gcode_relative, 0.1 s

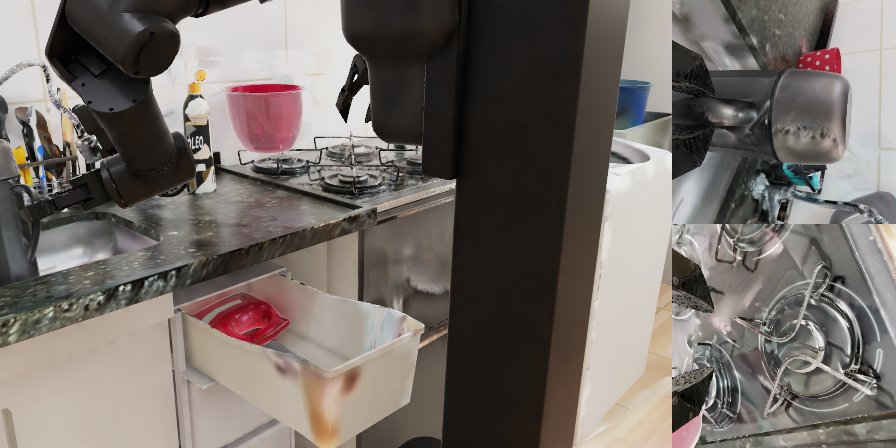R 362 -252 412, 45 -12 -88, 36 93 6, 52. L 397 509 339, 74 56 -37, 60 -80 -1, 24. Camera -718 893 668, 67 -67 -31, -71 -71 0

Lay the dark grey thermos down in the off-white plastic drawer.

T1 G91 G1 X0.0 Y0.0 Z0.0 A0.0 B0.0 C0.0 S51.7
T2 G91 G1 X0.4 Y0.2 Z1.3 A0.0 B0.0 C0.0 S0.0
